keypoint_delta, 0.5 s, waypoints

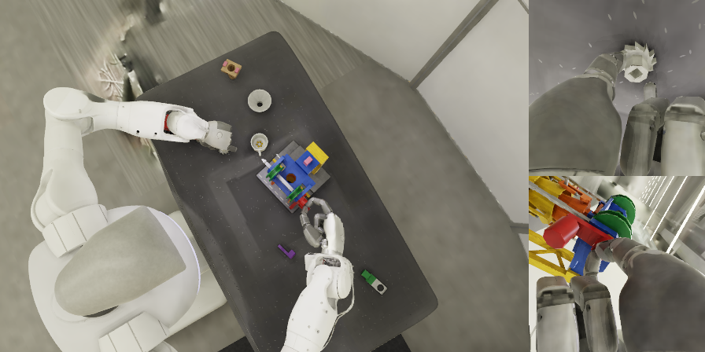R 112 1044 85, -65 38 66, -75 -23 -62, 0, tips -42 -94 187, -39 -97 187, -23 -77 97, -4 -81 91, 15 -88 82. L -152 1291 314, 1 100 9, 100 -1 3, 38, tips -46 74 199, -44 121 198, -21 75 100, -1 76 94, 18 83 84. Camera 1322, 0 99 16, 100 0 0

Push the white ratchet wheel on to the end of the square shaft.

R500501501498498499499498499t500500500i500500500 L500508500505500499496501499t500500500i500500500
